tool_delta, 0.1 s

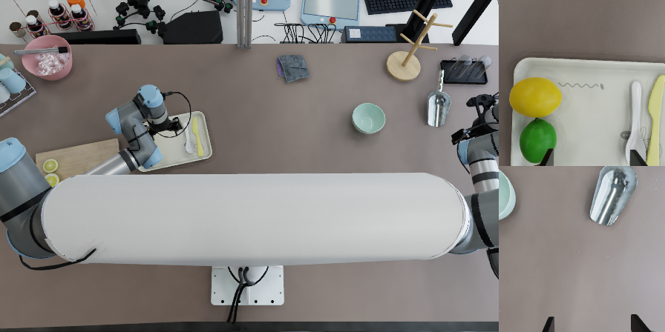R 805 1382 612, -5 100 2, 98 4 20, 88. L -310 1494 676, 0 100 0, 96 0 27, 87. Camera 1591, 1 94 35, 100 -1 0

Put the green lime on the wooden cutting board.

L486422508500500496501
